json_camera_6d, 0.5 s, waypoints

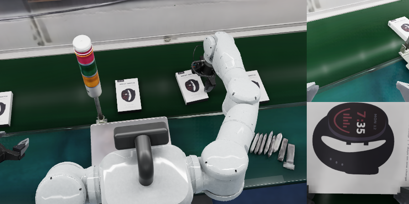R 219 -86 1548, -14 52 85, -26 -84 47, 79. L -450 116 1143, 23 -35 91, 96 25 -15, 79. Camera 1288, 0 -53 -85
{"right": {"position": [0.219, -0.086, 1.548], "rotation": [-0.957, 0.154, -0.248, -0.258, -0.843, 0.472], "gripper": 0.079}, "left": {"position": [-0.450, 0.116, 1.143], "rotation": [0.177, -0.904, -0.389, 0.956, 0.251, -0.149], "gripper": 0.079}}

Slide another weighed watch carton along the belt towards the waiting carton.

{"right": {"position": [0.190, -0.083, 1.546], "rotation": [-0.925, 0.228, -0.302, -0.351, -0.818, 0.456], "gripper": 0.079}, "left": {"position": [-0.450, 0.116, 1.143], "rotation": [0.177, -0.904, -0.389, 0.956, 0.251, -0.149], "gripper": 0.079}}
